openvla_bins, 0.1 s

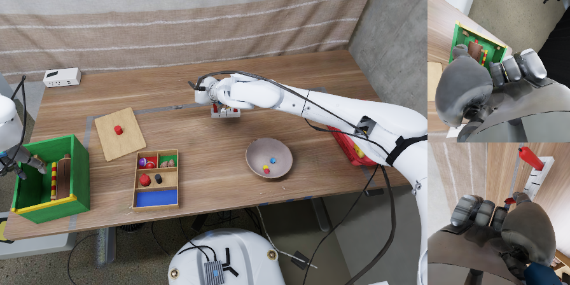R 6 -150 922, 39 -11 91, 84 45 -31, 11, tips -44 -152 230, -44 -170 230, -20 -142 134, 1 -143 131, 21 -149 124. L -503 92 716, 36 81 46, -92 24 31, 67, tips -73 127 220, -74 208 220, -32 149 122, -11 150 120, 9 156 113. Camera 850, 0 -54 -84

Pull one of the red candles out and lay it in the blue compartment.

128 128 128 128 128 128 0 128 128 128 128 128 128 128 128 128 128 128 128 128 128 128 128 128 128 128 128 128 187 128 128 128 128 128 128 128 128 128 128 128 128 128 128 128
